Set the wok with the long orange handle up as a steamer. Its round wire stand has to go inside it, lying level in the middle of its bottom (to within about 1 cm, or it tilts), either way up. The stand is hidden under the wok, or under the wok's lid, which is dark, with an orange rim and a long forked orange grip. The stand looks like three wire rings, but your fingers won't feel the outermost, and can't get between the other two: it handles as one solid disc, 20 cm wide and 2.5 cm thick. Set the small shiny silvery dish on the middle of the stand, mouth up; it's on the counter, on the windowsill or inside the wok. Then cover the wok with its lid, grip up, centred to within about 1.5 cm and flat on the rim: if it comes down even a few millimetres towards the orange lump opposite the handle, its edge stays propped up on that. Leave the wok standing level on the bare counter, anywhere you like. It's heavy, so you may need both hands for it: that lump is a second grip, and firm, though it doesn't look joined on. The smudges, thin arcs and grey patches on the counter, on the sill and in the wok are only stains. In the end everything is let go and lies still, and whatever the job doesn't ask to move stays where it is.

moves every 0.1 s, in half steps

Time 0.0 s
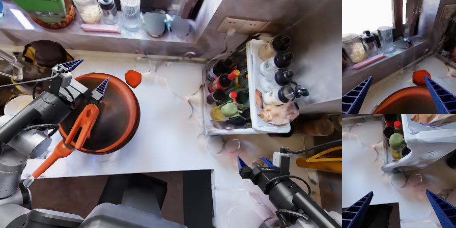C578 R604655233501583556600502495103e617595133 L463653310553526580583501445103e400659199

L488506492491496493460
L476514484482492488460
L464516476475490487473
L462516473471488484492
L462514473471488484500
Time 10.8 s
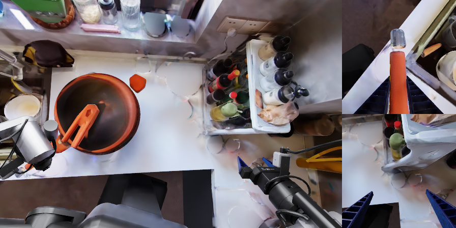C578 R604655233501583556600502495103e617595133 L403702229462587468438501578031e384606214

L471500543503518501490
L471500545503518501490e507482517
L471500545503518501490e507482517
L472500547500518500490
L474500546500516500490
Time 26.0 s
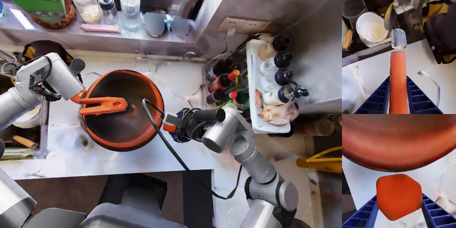C578 R534685265461591511529501596068e600627209 L416696301454588513529501596031e404621245

R507494501503504503490 L516496517e515488515
R510494502503504503490 L517494519503504503490
R510494502503504503490 L519496520503506501490
R509494501502506504490 L518496521501506502490
R507494501503504503490 L514496518
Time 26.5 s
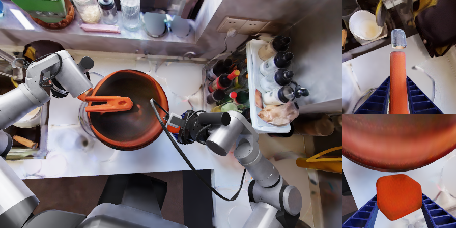C578 R538685263461591513533501594068e603627206 L421697305455588516534501594031e408621248

R508494503503504503490 L516496517501504502490
R508494503503504503490 L517498519e517488514
R510494502503504503490 L519498520503504501490e518486516
R507496501503504503490 L518496521503506501490
R509496501503506503490 L518498521501506502490
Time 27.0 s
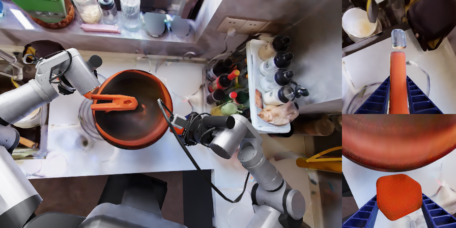C578 R542686262462591514538501593068e606627203 L427698309456588518538501593031e413621252

R508494503503504503490 L516498517
R508494503503504503490 L516496517501504502490
R508496503503504503490 L516496517
R508496503503504503490 L519498518503504501490
R508496503503504503490 L519498520503504501490e519488514
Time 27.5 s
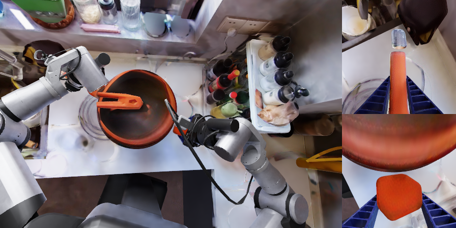C578 R545687261462591516541501591068e608628200 L433699312456588519541501591031e418623254

R510496502503506503490 L519498520503506501490e522488515
R508494503503504503490 L517496519
R506494504503504501490 L516498517501504502490
R508496503503504503490 L517498519501504502490
R510496502505504502490 L519498520501504502490
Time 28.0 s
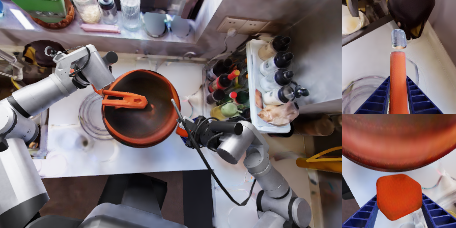C578 R549688260463591518545501589068e610628197 L439700316457588521546501589031e423623257

R510496502504506500490 L521498519503504501490
R508496503503504501490 L519498520503504501490
R506496504503504503490 L516498517501504502490
R506496504503504503490 L516496517501504502490e521490508
R509496505503504503490 L517498519503504501490e522490510
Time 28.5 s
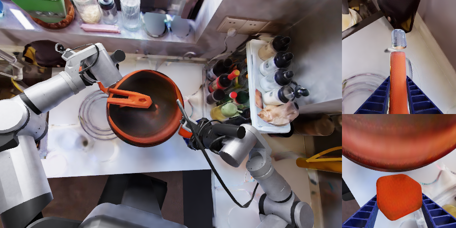C578 R552690259464591519549501587068e612628194 L444701320458588523549501587031e429623259

R509496505503504503490 L519498520503504501490
R508496503503506503490 L521498519501506502490
R508496503505506502490 L519496520501506502490
R507494506504504500490 L516496517
R509494507 L516498517503504501490
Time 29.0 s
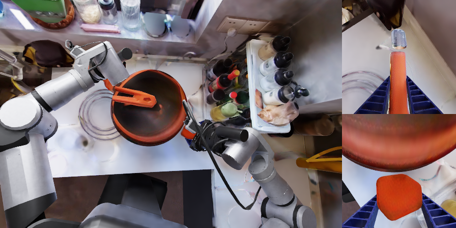C578 R555691258465591521553501585068e614628191 L450702323459588525553501585031e435624261

R509496505503504503490 L518498516
R511496504503506503490 L521498519503504501490
R509496505503506503490 L521498519503504501490
R509496505505504502490 L521496519503504501490
R507494506505504502490 L516496517501504502490
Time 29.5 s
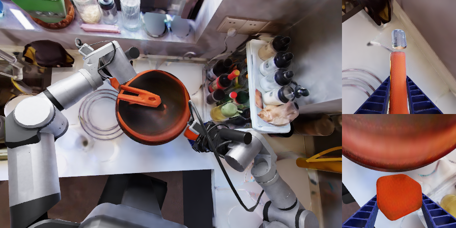C578 R559692257465591522556501583068e615627188 L457703327461588527556500583031e441625262

R505494507504504500490 L513496516501504502490
R505496507 L513498514
R505496507503502501490 L513498514502502504490
R505496507503504503490 L512498512503504501490
R503496507 L510496513
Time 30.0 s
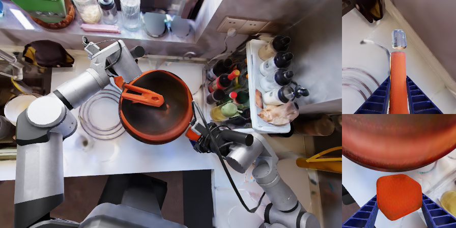C578 R561693256466591523559501581068e616627186 L461704329461588528559500581031e447626262

R503496507 L509496511
R501496508504502500490 L507496512501502502490
R501498508 L505498511
R501498508 L503500507
R501500506503502503490 L503500507
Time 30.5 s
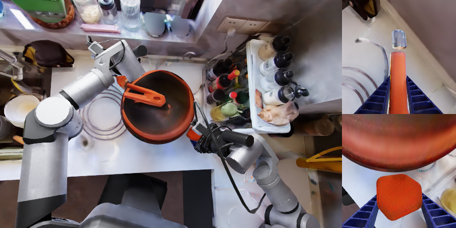C578 R562694256467591524560501580068e617628185 L463706330462588528560500580031e450627262

R499498507 L501498508503502503490
R499498507 L501498508
R499496509 L501498508
R499498509 L499500507
R498498510 L497500508
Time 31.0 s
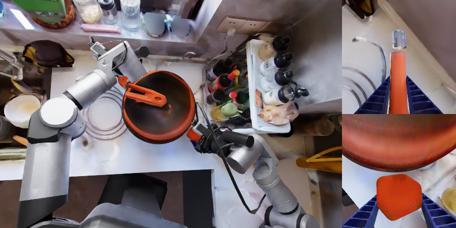C578 R563695256466591524561501580068e617628184 L465707331462588529561500580031e452628262

R497500508 L496500506
R497500508 L496500506
R497500508 L496500506
R494500507 L496500506501502502490
R494500507 L495500504
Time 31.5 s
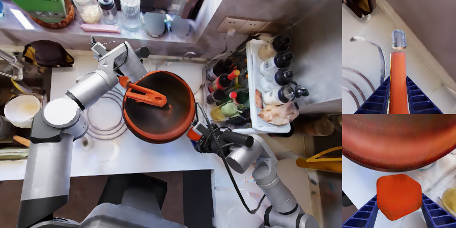C578 R563696256466591525561501579068e617629184 L465708331462588530561500579031e454628262

R494502507 L495502504
R496504506 L495506504
R496506506 L494506502
R497506503 L496506500
R497506503 L496506500
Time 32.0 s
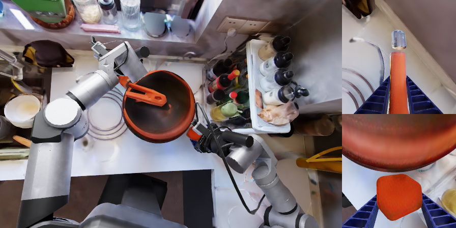C578 R563697256466591525561501579068e617629184 L465708332461587530561500579031e454628262

R497504503 L496506500
R497504503 L496506500
R496504502 L496506500
R496504502 L496506500
R497504503 L496506500
R497504503 L497506499
R497504503502502499526 L497506499500500500532
R496504502502502499526 L497506499500500500532
R498504501500500500521 L495506498498500501526
R499504498 L495504498498500501507
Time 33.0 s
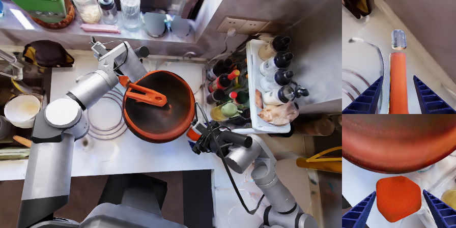C578 R562697257466590526561500579092e617629184 L465709332462587530561500579061e454628262

L497502497
hold
hold
R507488495 L508480492
R511474491 L517458484
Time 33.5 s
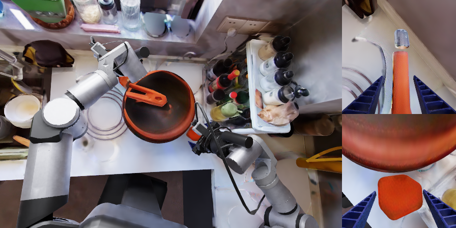C578 R563696256466591526561501579092e617628184 L465706331461587529561501579062e452627262

R516460491 L522432480
R518450490 L517420473
R515454494 L505428476
R510462498 L496442480
R504478498 L493468490
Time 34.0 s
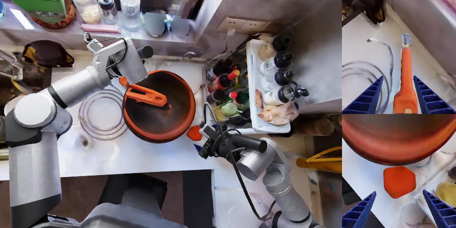C578 R566686253466591526561500579092e619623181 L466691325461587529561501579062e444620263

R503490501 L502488499
L504496500
L503496501
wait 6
R483484516
R468470531
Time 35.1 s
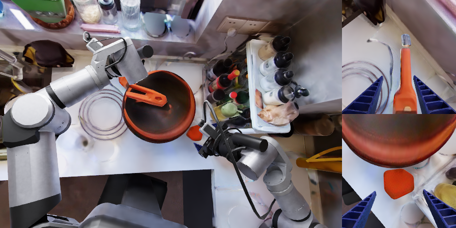C578 R564683255467591526561500579092e618622184 L466690325462587530561500579062e444619263

R450452552
R441444560
R433438568503498501500
R433442568
R453462548502494506500
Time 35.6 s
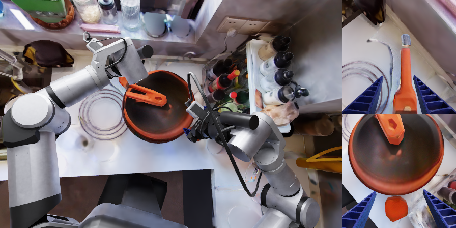C578 R549669271465590526560500580092e608619203 L466690325462587530561500579062e444619263

R473482529506490508500
R483492522507490510500
R480492519505490511500
R483494516504492509500
R483498516505490511500
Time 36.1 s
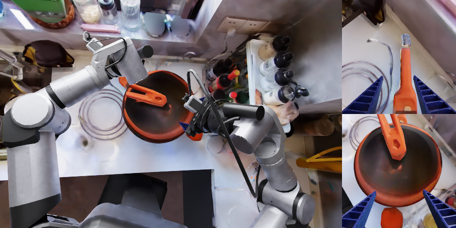C578 R544666276455585527551500586092e605620205 L466690325462587530561500579062e443619263

R482500519505490511500
R484502518505492511500
R483500516505490511500
R488502512504492509500
R488502512503494507500
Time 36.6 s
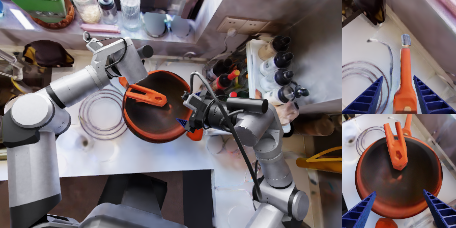C578 R540666280446580526543499590092e604623206 L466690325462587530561500579062e443619263

R489504511501494508500
R489504511501494508500
R491504510501496506500
R491502508501496506500
R492502508502496506500
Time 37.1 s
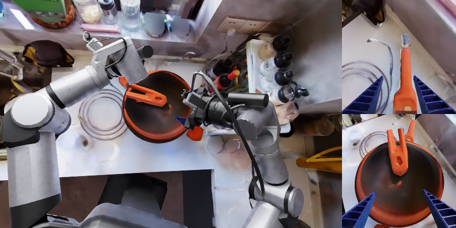C578 R537666282440576524537500593092e602625208 L466690325462587530561500579062e443619263

R492504508502496506500
R494504507
R494504507500498504500
R495502504
R495502504501498502500
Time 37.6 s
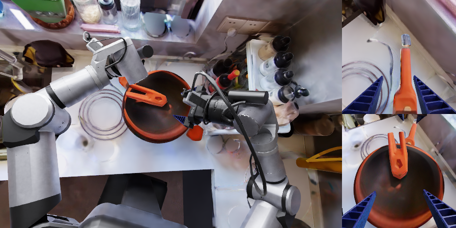C578 R536666283437574523535500594092e601626208 L466690325462587530561500579062e443619263

R495502504502498504500
R493502505500498504500
R494504507500498504500
R494504507502496504500
R494502507
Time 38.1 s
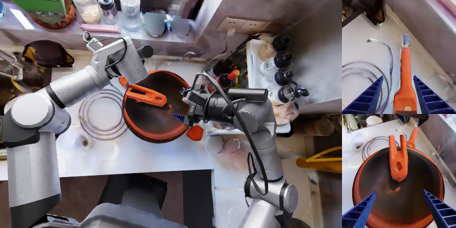C578 R534666284434572522532500595092e600627209 L466690325462587530561500579062e443619263

R493502505500498504500
R493502505500496504500
R496502506
hold
hold
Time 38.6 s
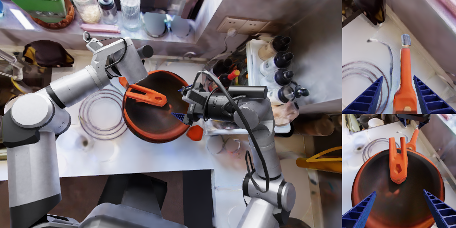C578 R533666285433571521530500595092e598627210 L466690325462587530561500579062e443619263

hold
hold
R492510501501500502481
R484518503501500502481
R482526503500500500489
R483522505
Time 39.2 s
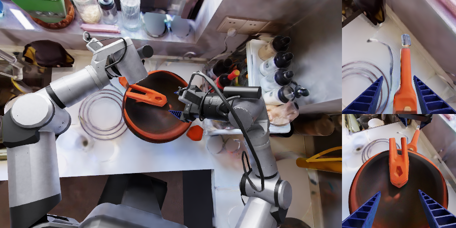C578 R530669286432570521530500596074e597629211 L466690325462587530561500579062e443619263

R485520504
R486520504
R486520504
R489518505
R489516505
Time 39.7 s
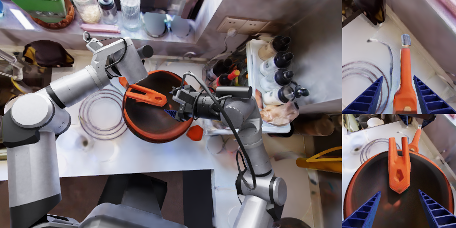C578 R527673287432570521529500596074e595631212 L466690325462587530561500579062e443619263

R493514503
R493512503
R493512503
R493512503
R494512502
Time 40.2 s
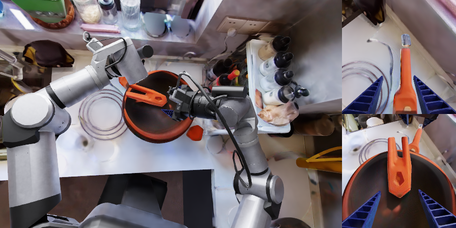C578 R524676288432570521530500596074e593632213 L466690325462587530561500579062e443619263

R494510502
R496510502
R497508503
R497508503
R496508502
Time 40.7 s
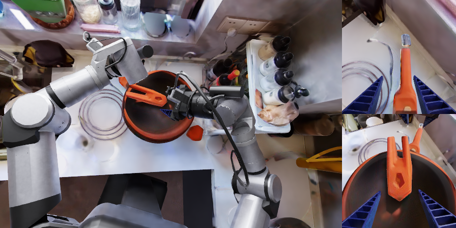C578 R523677288432570521530500596074e592633213 L466690325462587530561500579062e443619263

R496508502
R496508502
R496508502
R496510502
R496510502
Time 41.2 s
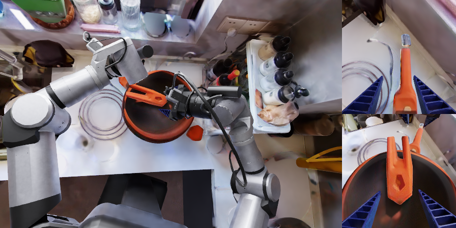C578 R522678288432570521530500596074e591633213 L466690325462587530561500579062e443619263

R496510502
R495508504
R496508502
R499504503
hold
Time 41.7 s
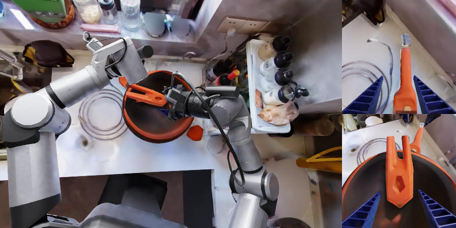C578 R521679289432570521530500595074e591634214 L466690325462587530561500579062e443619263

hold
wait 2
R500502500500500500460
R500502500500500500460
R500502500500500500460
R499502498500500500460
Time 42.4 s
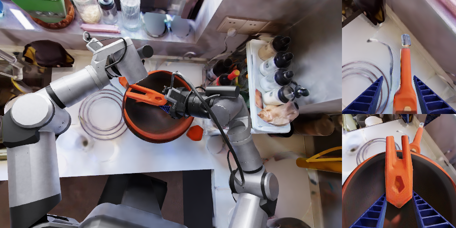C578 R521680289432570521530500595045e591633214 L466690325462587530561500579062e443619263

R499500498500500500460
R500500500500500500460
R504474494
R507448491
R514420472
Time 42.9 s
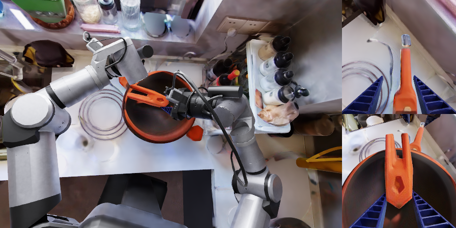C578 R523675286433571520530501595045e593631213 L466690325462587530561500579062e443619263

R527406460
R533404451
R536412447
R537414445
R539416444
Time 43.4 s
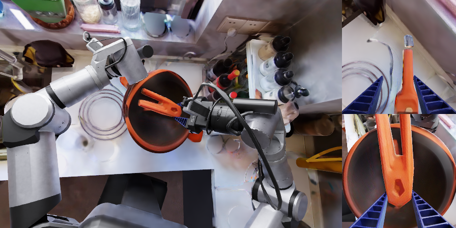C578 R532653273432571521530501595045e605623205 L466690325462587530561500579062e443619263

R530444459
R519470474
R515478478
R515478478
R516478480
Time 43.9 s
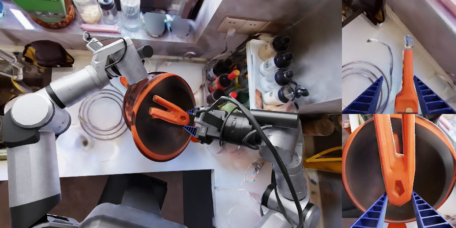C578 R537647266432571521530500596045e610620200 L466690325462587530561500579062e443619263

R516478480
R516478480
R510484487
R511490485
R515492478
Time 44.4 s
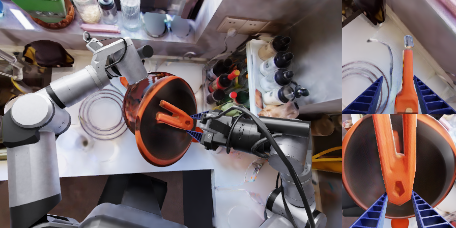C578 R540643262432570521530500596045e613619196 L466690325462587530561500579062e443619263

R519492474
R519494474
R519496472
R519498472
R519498474
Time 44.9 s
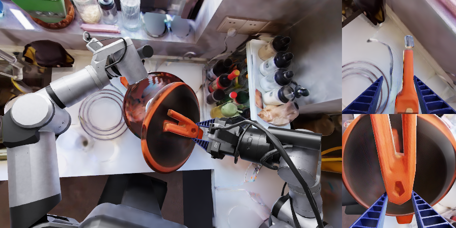C578 R544642256432570521530500595045e617618190 L466690325462587530561500579062e443619263

R513496484
R513494484
R516494480
R517492478
R515490478
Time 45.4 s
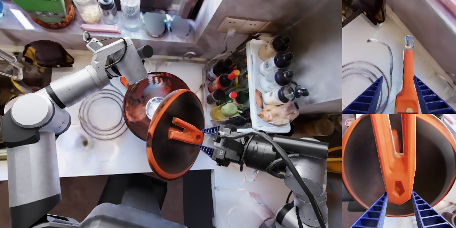C578 R548643250432571520530501595045e619618184 L466690325462587530561500579062e443619263

R515490478
R515490478
R515490478
R510490487
R510492487
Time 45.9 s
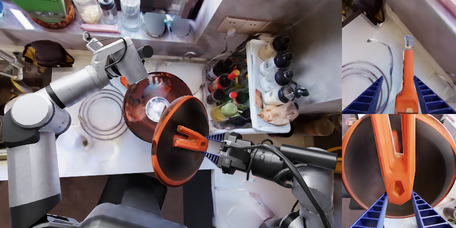C578 R552643245433571520530501595045e621617177 L466690325462587530561500579062e443619263

R512492482
R515492478
R515490478
R514490481
R514492481
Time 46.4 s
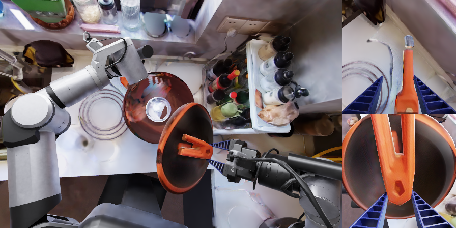C578 R556643239433571520529501596045e623616170 L466690325462587530561500579062e443619263

R515492478
R510492487
R508492488
R510494483
R514496481
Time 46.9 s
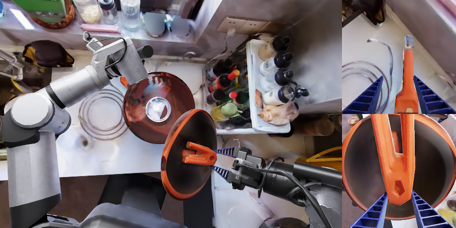C578 R560643234432571520530501596045e624615163 L466690325462587530561500579062e443619263

R516496480
R515494478
R515496478
R515496478
R509496485
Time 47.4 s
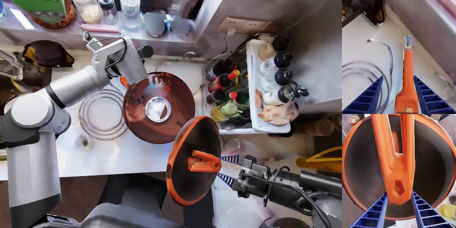C578 R564644228432571520530501595045e624616155 L466690325462587530561500579062e443619263

R509498485
R512502482
R513504479e496524485
R512504482e496524485
R513504484
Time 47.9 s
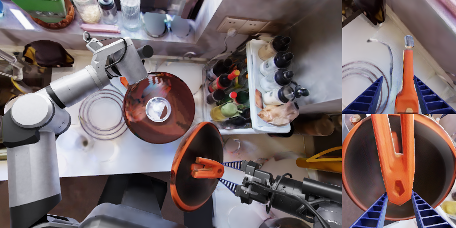C578 R567646223432571520530501596045e623620151 L466690325462587530561500579062e443619263

R514504481
R516504480
R510502487
R509504490
R512508486
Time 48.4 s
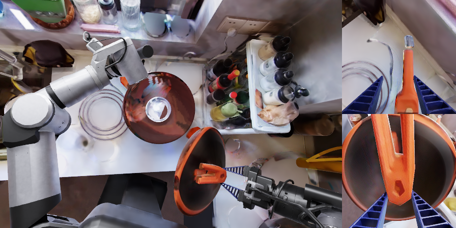C578 R570649218432571520530501596045e622624146 L466690325462587530561500579062e443619263

R513510484
R513510484
R514510483
R514512483e491506473
R513512484502504499490e490504472
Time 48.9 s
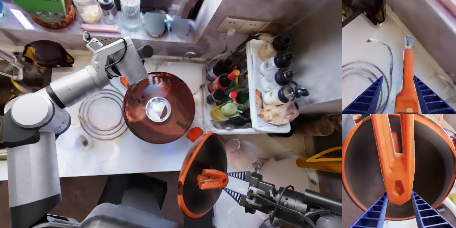C578 R574653213432571521530501595045e619628141 L466690325462587530561500579062e443619263

R509504490
R510506493501506502490
R513510490501508502490
R516512487502510499490
R517512488502512499490
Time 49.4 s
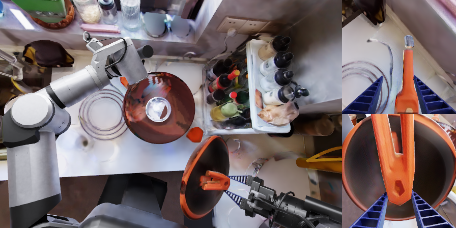C578 R578657210434571525537501593045e616632135 L466690325462587530561500579062e443619263

R517512488501512502490
R517512488501512502490e483502466
R518512490502512499490e484498463
R521514493502514499490
R520514496503514501490
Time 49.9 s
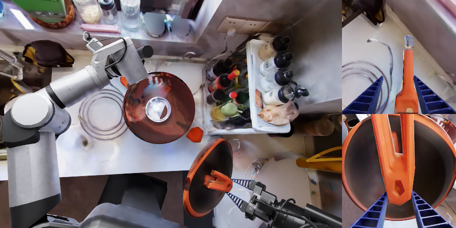C578 R583662207437571532547501588045e611634127 L466690325462587530561500579062e443619263

R520512496503514501490
R522512495502514499490
R523512497502514499490
R522512499503514501490e486498478
R522510501503514501490e487496480
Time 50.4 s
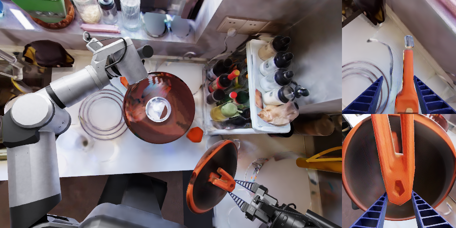C578 R588666205442571540557500582045e607637121 L466690325462587530561500579062e443619263

R524512501500516500490
R525512502500514500490
R516506502503510501490
R516506502503510501490
R521508504502512499490
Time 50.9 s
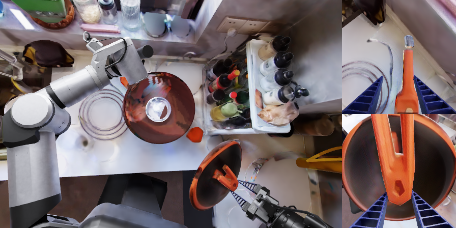C578 R593670205446571546566501575045e603638118 L466690325462587530561500579062e443619263

R526510504502514499490
R524510505503514501490
R523512503503514501490
R517506504502510499490
R519506503502510499490
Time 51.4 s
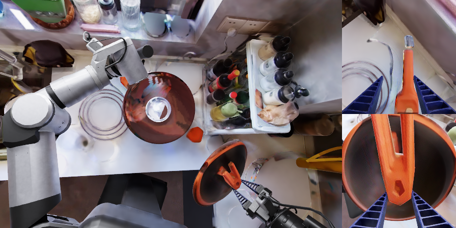C578 R599674205452571551573501568045e600640116 L466690325462587530561500579062e443619263

R524508505502512499490
R526512504502514499490
R524512505503514501490
R523512503501514502490
R517506504502510499490
